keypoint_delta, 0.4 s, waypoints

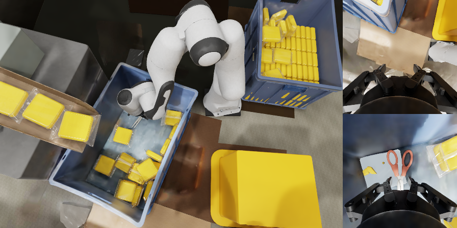R -168 1124 392, 9 99 12, 82 0 -57, 50. L -74 842 -290, 0 100 0, 100 0 -1, 85. Camera 1152, 0 94 33, 100 0 0

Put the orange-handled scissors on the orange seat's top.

R499510499496500503504500498
